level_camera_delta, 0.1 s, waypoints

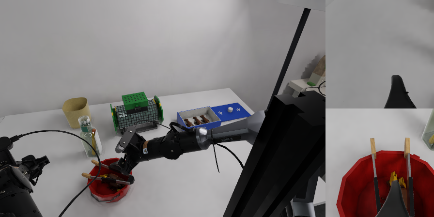R -148 501 389, -80 56 23, 27 -1 96, 61. L -369 406 271, -54 61 58, 73 0 69, 44. Camera 650, 0 60 80, 100 0 0

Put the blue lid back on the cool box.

R516499520500500500496 L499500500499499500501
